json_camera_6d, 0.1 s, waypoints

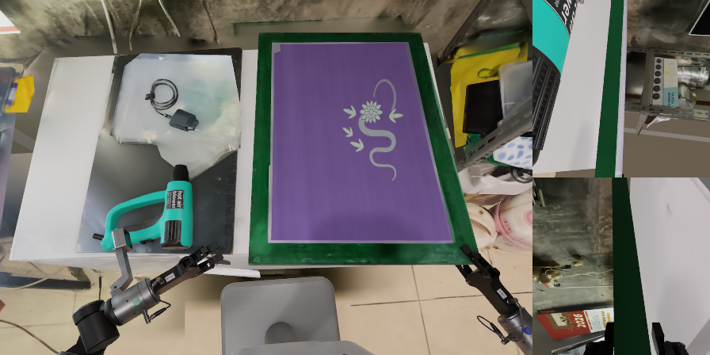R 432 168 738, -50 -77 38, 0 44 90, 35. L -110 160 711, 85 -47 26, 2 -46 -89, 70. Camera 854, 0 -32 -95
{"right": {"position": [0.432, 0.168, 0.738], "rotation": [0.864, -0.454, 0.218, 0.004, 0.440, 0.898], "gripper": 0.035}, "left": {"position": [-0.110, 0.160, 0.711], "rotation": [-0.533, -0.758, 0.377, 0.019, -0.456, -0.890], "gripper": 0.070}}

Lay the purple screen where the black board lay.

{"right": {"position": [0.439, 0.168, 0.752], "rotation": [0.864, -0.456, 0.214, 0.009, 0.439, 0.899], "gripper": 0.000}, "left": {"position": [-0.110, 0.160, 0.711], "rotation": [-0.534, -0.755, 0.382, 0.021, -0.463, -0.886], "gripper": 0.069}}
